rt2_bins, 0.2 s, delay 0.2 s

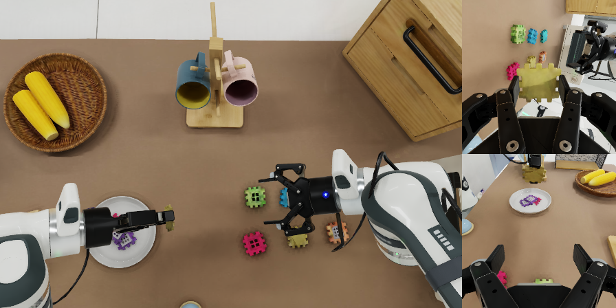R 487 -70 192, -8 87 -48, 100 9 1, 87. L 456 140 205, 9 -88 -47, 15 -46 88, 52. Camera 487 4 911, 15 -1 -99, -2 -100 1

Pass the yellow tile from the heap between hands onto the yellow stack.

0 127 142 134 144 131 126 1 132 117 133 112 124 126 133
